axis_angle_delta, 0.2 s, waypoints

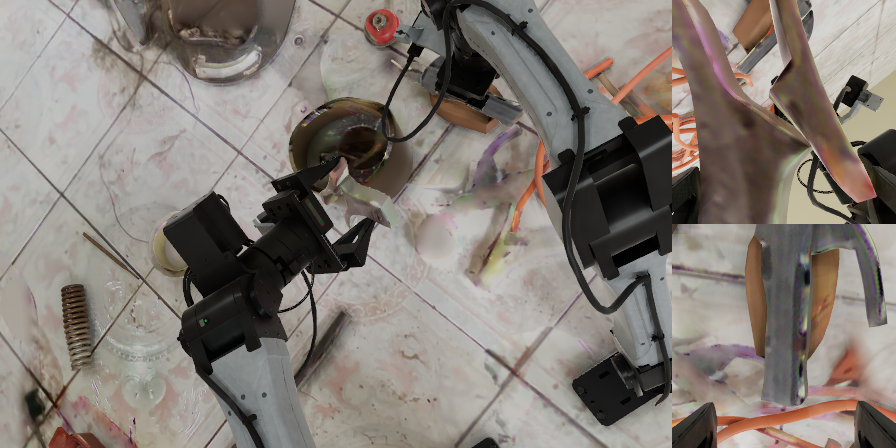R 423 -226 147, 8 4 -100, 42 -91 0, 66. L 360 -3 273, 29 -75 -59, 82 -13 56, 81. Camera 118 -82 868, 34 17 -92, -53 -77 -34

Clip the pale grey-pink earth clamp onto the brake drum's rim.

right position: 0.0 0.0 0.0; gripper: 6.6
left position: 1.2 -1.5 2.4; rotation: -0.92 -0.36 -0.17 17.8; gripper: 4.1
